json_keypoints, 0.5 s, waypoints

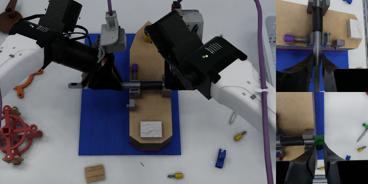R 324 -86 142, 50 0 -87, 3 -100 1, 13. L 322 46 119, -11 -87 -48, -96 -3 27, 14. Camera 4 4 860, 37 0 -93, 2 -100 1
{"right": {"points": [264.5, -86.4, 245.9, 324.0, -69.6, 141.8, 324.9, -102.2, 142.1]}, "left": {"points": [334.3, 150.3, 177.0, 305.1, 45.6, 123.5, 338.0, 46.6, 114.4]}}

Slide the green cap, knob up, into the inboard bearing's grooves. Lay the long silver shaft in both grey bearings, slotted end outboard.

{"right": {"points": [265.4, -79.0, 248.1, 324.2, -68.6, 143.6, 324.8, -88.6, 143.8]}, "left": {"points": [334.3, 150.4, 177.0, 312.0, 45.8, 121.6, 331.2, 46.4, 116.3]}}
